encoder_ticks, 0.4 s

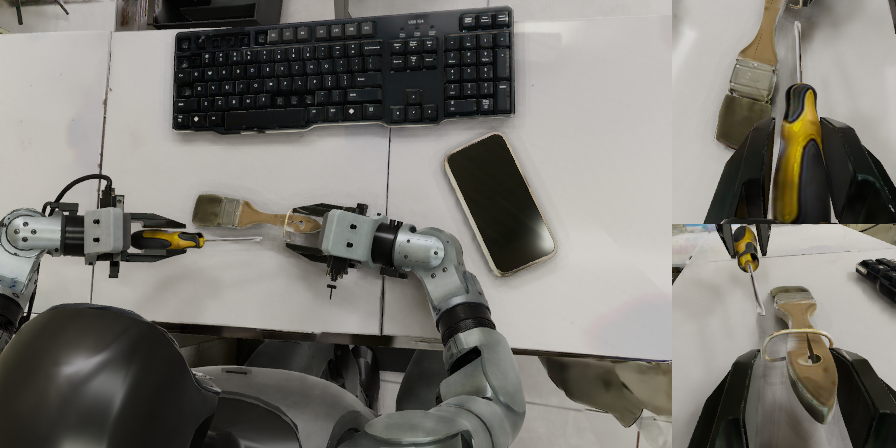R joints -22 -13 32 37 10 -34 53, 189 43 29, 13 98 -15, 99 -14 -5, 37. L joints -7 71 -23 17 -34 -27 -71, 168 191 53, 3 -81 -59, -100 -7 4, 25. Camera 146 -200 848, 6 23 -97, 5 -97 -23
1794,1902,2416,2466,2167,1660,2656,37,1969,2853,1784,2243,1667,1736,1235,25

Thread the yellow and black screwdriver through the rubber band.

1794,1902,2416,2466,2167,1660,2656,33,1967,2855,1786,2211,1671,1747,1258,12
